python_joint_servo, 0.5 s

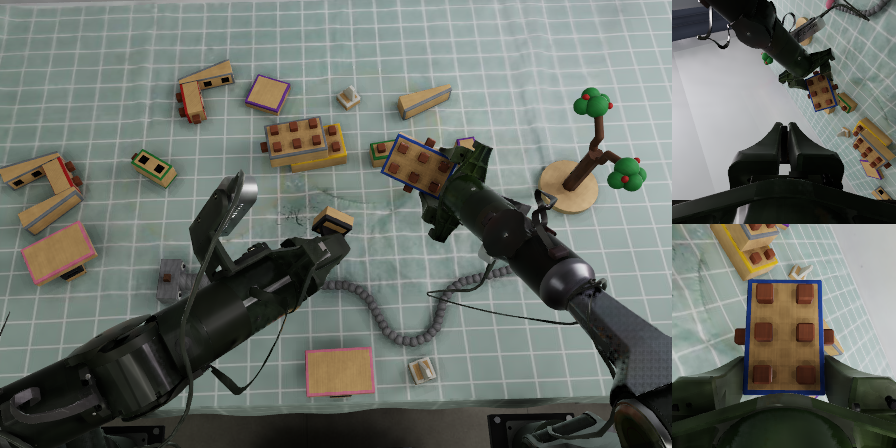R joints 18 86 -42 48 2 79, 377 -174 121, 72 24 -65, 68 -41 61, 63. L joints -67 65 -64 26 32 -106, 194 -15 328, 57 -70 -43, -7 48 -87, 5. Camera 3 -12 856, 38 -1 -93, -3 -100 0
right.servo_j([0.312, 1.496, -0.739, 0.836, 0.035, 1.376])
right.gripper.move(0.063)
left.servo_j([-1.176, 1.133, -1.121, 0.462, 0.566, -1.849])
left.gripper.move(0.005)

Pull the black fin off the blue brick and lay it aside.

right.servo_j([0.013, 1.639, -0.859, 0.709, 0.550, 1.476])
right.gripper.move(0.022)
left.servo_j([-1.174, 1.136, -1.117, 0.447, 0.568, -1.851])
left.gripper.move(0.000)
